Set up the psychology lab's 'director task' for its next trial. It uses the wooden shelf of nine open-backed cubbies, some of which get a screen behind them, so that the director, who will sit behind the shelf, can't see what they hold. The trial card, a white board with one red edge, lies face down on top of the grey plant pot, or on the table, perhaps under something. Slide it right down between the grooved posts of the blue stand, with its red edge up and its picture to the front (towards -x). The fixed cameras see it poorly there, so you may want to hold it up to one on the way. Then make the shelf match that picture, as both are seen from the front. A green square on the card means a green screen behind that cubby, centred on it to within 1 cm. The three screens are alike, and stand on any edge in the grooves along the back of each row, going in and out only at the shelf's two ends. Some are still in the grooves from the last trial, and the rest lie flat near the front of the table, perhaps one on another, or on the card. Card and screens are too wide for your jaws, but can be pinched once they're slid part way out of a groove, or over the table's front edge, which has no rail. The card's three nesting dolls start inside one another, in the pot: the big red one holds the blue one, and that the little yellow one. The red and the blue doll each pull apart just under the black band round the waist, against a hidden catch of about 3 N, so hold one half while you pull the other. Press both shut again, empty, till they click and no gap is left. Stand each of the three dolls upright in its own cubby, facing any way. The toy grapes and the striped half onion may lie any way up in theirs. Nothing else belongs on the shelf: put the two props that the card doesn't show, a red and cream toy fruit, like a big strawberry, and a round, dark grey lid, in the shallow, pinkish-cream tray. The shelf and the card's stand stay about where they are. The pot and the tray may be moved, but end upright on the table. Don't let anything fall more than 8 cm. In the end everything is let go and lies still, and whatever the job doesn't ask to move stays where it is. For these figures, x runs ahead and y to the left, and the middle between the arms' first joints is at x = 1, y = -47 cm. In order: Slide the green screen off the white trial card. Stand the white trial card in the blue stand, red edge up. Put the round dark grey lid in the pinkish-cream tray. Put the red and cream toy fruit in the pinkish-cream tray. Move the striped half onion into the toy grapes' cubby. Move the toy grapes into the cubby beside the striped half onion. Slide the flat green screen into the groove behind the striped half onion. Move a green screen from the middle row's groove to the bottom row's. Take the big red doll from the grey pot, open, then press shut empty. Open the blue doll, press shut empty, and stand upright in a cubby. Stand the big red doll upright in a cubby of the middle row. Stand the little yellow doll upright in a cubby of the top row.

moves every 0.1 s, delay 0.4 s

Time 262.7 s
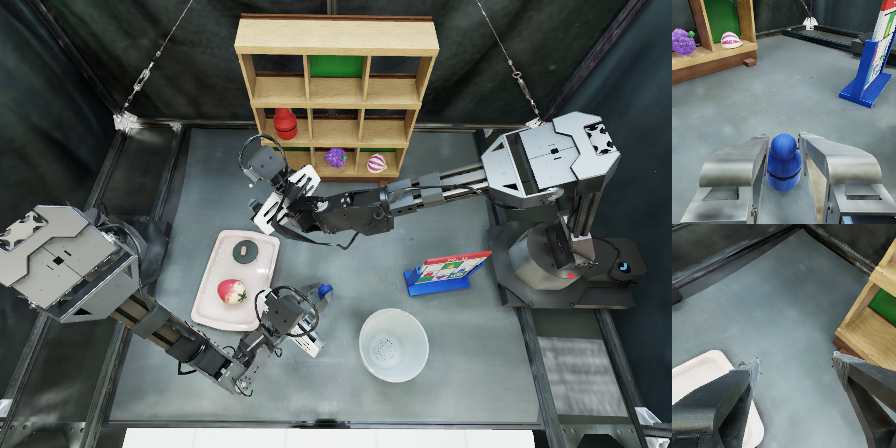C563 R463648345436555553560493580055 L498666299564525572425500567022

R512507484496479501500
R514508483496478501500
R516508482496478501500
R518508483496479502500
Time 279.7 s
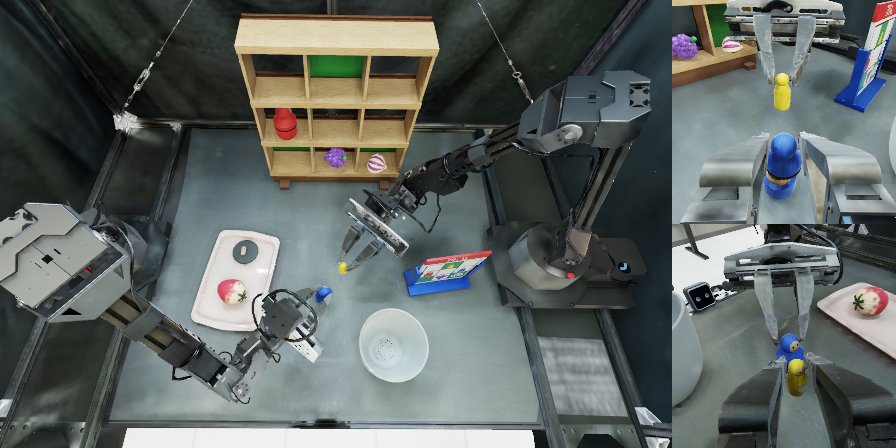C563 R505656306436526428425500566013 L498663297564525573425501566022

L497508501501500503490
L497509502502500503490
L497511502502500503490
L496513502502500504490
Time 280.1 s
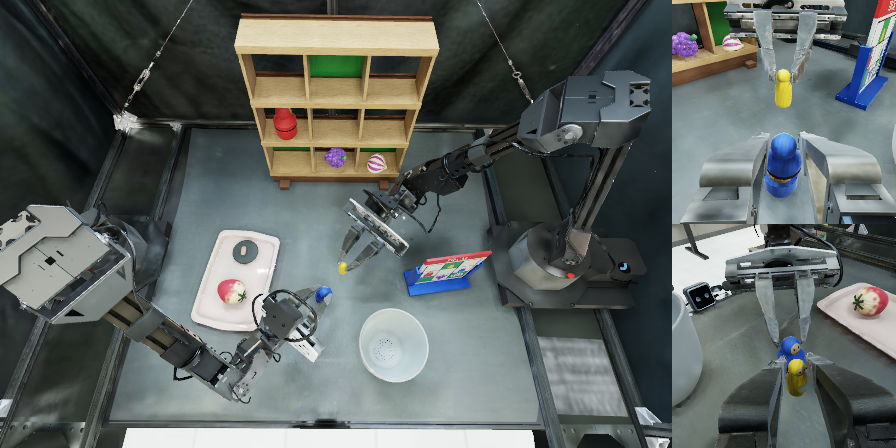C563 R505656306436526428425500567013 L497664297564525573425500566022

L496515502501500504490
L496515503501500504490
L496515503500500504490
L495514503500500504490
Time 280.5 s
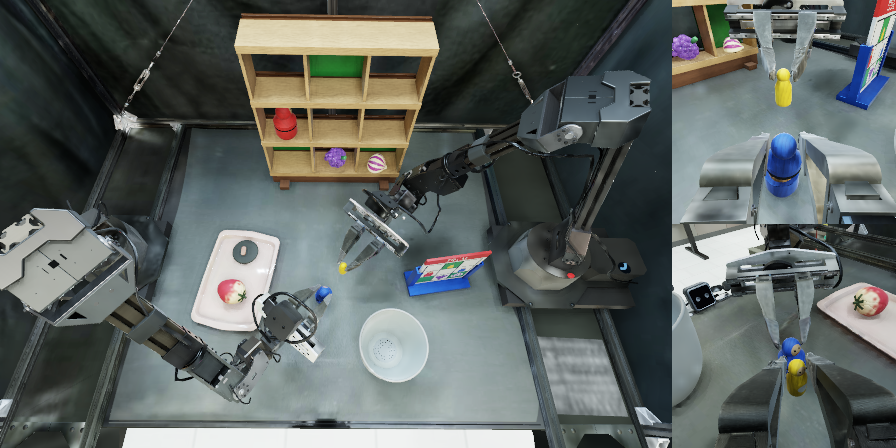C563 R505656306436526428425500567013 L497665297564524573425498566022

L495514503499499504490
L495514503499499504490
L494514503499500504490
L495514503499499504490
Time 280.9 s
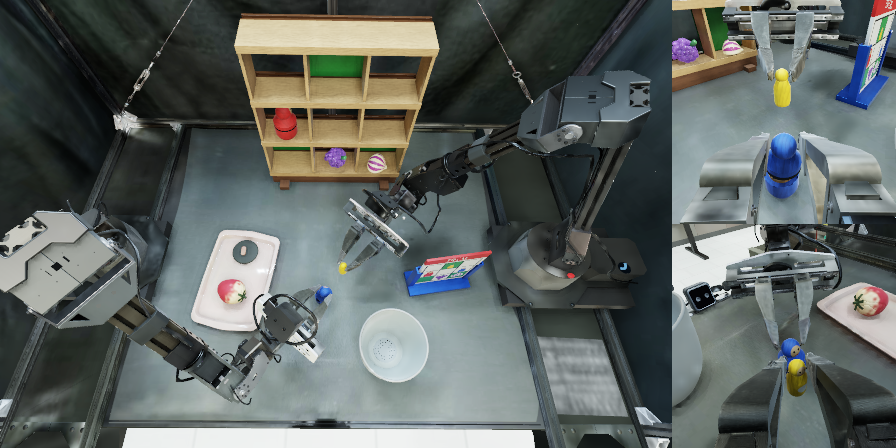C563 R505656306436526428425500567013 L498665297564523573425497566022

L495514503499499504490
L495514503499499504490
L495514502499500504490
L495514503499499504490
L495514502499500504490
L495514502499500504490
L495514503499499504490
L495515503499499504490
L494516503499500504490
L494517503500500505490
L494518504500499505490
L494518503500499505490
L494516503499499504490
L494517503499500505490
L494517503499500505490
L494513502499500504490
L493513502499499504490
L492513503499499504490
L493513503499499504490
